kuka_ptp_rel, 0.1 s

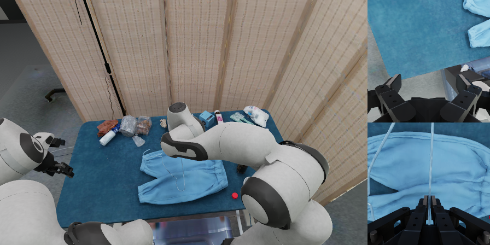R joints 26 -1 6 -131 -2 130 -14, 433 17 229, 0 -2 -100, 3 -100 2, 5. L joints 26 -30 18 -139 3 107 7, 278 509 351, 2 -12 -99, -20 -97 11, 85. Camera -107 28 1098, 65 -3 -76, -6 -100 -1

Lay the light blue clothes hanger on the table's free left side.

R: PTP_REL {A1 1.54, A2 3.54, A3 0.95, A4 2.74, A5 -0.91, A6 0.75, A7 2.79}
R: GRIP(0.1)
L: PTP_REL {A1 2.12, A2 -0.95, A3 1.18, A4 -0.13, A5 1.97, A6 0.27, A7 0.16}
